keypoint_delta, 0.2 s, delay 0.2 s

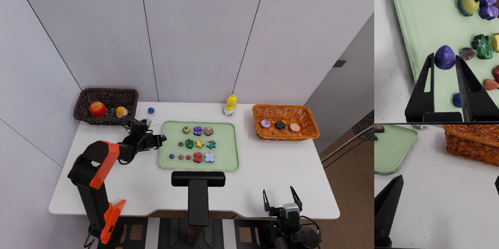R 353 775 232, -5 6 100, 98 -19 6, 94. L -100 844 494, 58 62 53, 80 -55 -25, 21. Camera 900, 1 83 56, 100 -2 0

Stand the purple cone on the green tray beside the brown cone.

L517513496489505502523474502
